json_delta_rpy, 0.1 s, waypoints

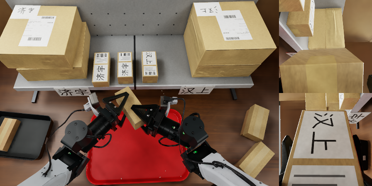R 260 10 241, 46 89 -3, -4 -1 -100, 60. L 294 42 244, 75 -66 -1, 1 -1 100, 92. Camera 51 0 784, 46 -1 -89, 1 -100 1

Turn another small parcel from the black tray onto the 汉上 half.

{"right": {"position": {"x": 0.0, "y": 0.2, "z": -0.2}, "rotation": {"roll": 0.0, "pitch": -0.2, "yaw": 0.1}, "grip": 0.21}, "left": {"position": {"x": 0.3, "y": -0.1, "z": 0.1}, "rotation": {"roll": 0.2, "pitch": -0.1, "yaw": -0.1}, "grip": 1.00}}
